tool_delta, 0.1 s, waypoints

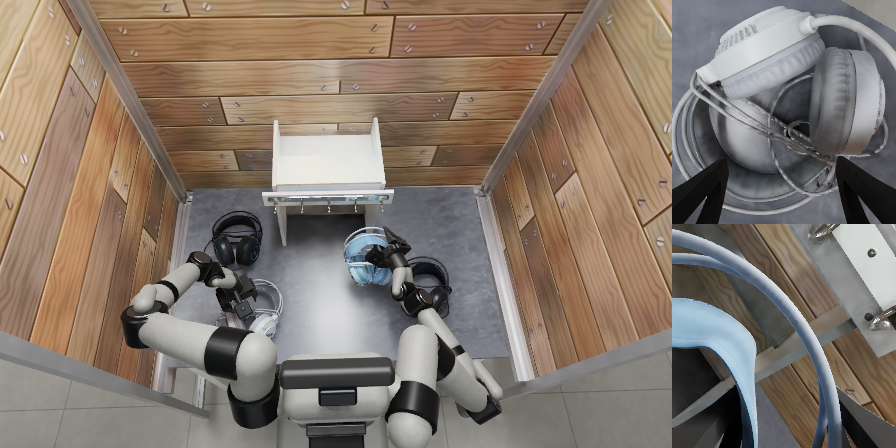R 159 1127 586, -38 9 92, 55 -78 31, 47. L -270 1259 404, 17 96 -23, -87 3 -50, 69. Camera 1394, 1 88 48, 100 -2 0

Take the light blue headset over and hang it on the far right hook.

R503507498496501500454 L498504501500503501502
